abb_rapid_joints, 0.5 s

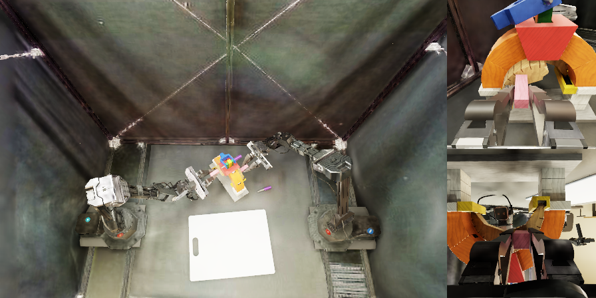R joints -58 29 10 71 79 -127, 245 -76 111, -54 76 -36, -81 -58 1, 16. L joints 21 8 51 -20 -41 -168, 219 62 109, 55 -76 -34, -82 -58 -3, 16. Camera -210 14 1247, 44 1 -90, 1 -100 0
T_ROB_R: MoveAbsJ [-58.3,28.9,10.2,71.5,79.4,-127.2], vmax, fine, tool0;
T_ROB_R: g_MoveTo 15.9;
T_ROB_L: MoveAbsJ [21.5,7.9,50.8,-20.1,-40.7,-167.6], vmax, fine, tool0;
T_ROB_L: g_MoveTo 15.9;

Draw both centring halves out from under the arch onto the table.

T_ROB_R: MoveAbsJ [-62.1,30.2,8.5,69.6,82.9,-125.7], vmax, fine, tool0;
T_ROB_R: g_MoveTo 0.0;
T_ROB_L: MoveAbsJ [19.2,4.0,56.6,-23.4,-42.7,-165.3], vmax, fine, tool0;
T_ROB_L: g_MoveTo 0.0;
